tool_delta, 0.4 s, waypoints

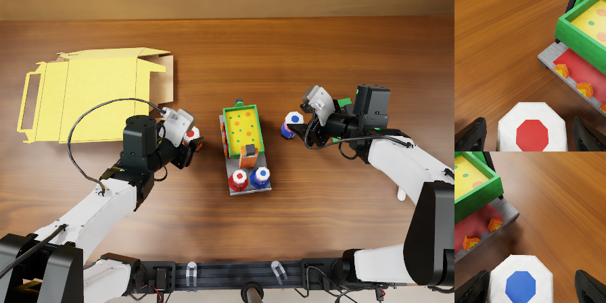R 183 697 318, -64 60 48, 59 0 80, 64. L -92 701 273, 48 61 64, 81 -2 -59, 63. Camera 791, 0 95 31, 100 0 0

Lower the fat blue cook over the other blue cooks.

R492496503501498501499 L497499501500498501501
